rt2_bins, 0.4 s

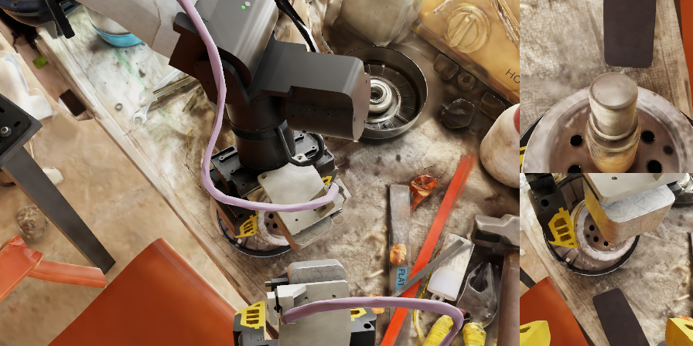R 6 -25 153, 61 53 -59, 66 -75 1, 61. L 100 64 83, -16 -30 -94, -92 39 4, 69. Camera -105 -70 693, 34 26 -90, 59 -81 -1

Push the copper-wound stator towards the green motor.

0 128 128 128 128 128 128 92 126 128 128 129 129 129 181
